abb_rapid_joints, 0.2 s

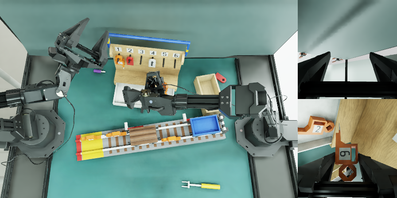R joints -7 32 -13 -39 86 -4, 180 -43 120, 59 -31 -75, 81 16 57, 36. L joints 17 -29 40 -49 -51 -68, 214 164 469, 76 -52 39, 1 61 79, 66. Camera -198 26 1035, 33 -2 -94, -1 -100 1
T_ROB_R: MoveAbsJ [-6.5,31.7,-12.9,-38.9,85.6,-4.1], vmax, fine, tool0;
T_ROB_R: g_MoveTo 36.3;
T_ROB_L: MoveAbsJ [17.2,-28.7,39.8,-48.6,-51.5,-67.7], vmax, fine, tool0;
T_ROB_L: g_MoveTo 65.6;

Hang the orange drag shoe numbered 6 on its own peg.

T_ROB_R: MoveAbsJ [-5.0,28.8,-10.1,-42.3,85.7,-13.5], vmax, fine, tool0;
T_ROB_R: g_MoveTo 0.1;
T_ROB_L: g_MoveTo 67.1;
